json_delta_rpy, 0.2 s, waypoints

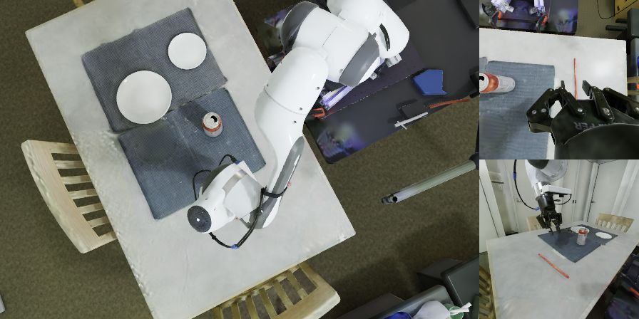R 482 280 163, -47 -5 -88, -11 99 1, 48. Camera 558 320 1410, -7 -12 -99, -90 44 1

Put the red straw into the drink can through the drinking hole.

{"arm": {"position": {"x": 9.3, "y": 38.7, "z": -56.3}, "rotation": {"roll": -1.0, "pitch": 4.8, "yaw": -0.5}, "grip": 0.55}}
